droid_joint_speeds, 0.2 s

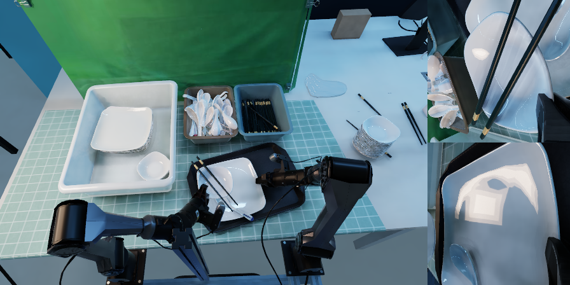R joints -12 105 -29 83 49 -89, 269 -189 29, 27 70 -66, 14 -70 -70, 2. L joints -80 85 -35 78 38 -22, 182 19 111, 65 -33 -68, -58 35 -73, 2. Camera -133 -17 926, 55 0 -83, -4 -100 -3

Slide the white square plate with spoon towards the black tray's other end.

[-0.07, -0.34, -0.10, -0.41, 0.12, 0.56, 1.00, 0.00, 0.00, 0.00, 0.00, 0.00, 0.00, 1.00]
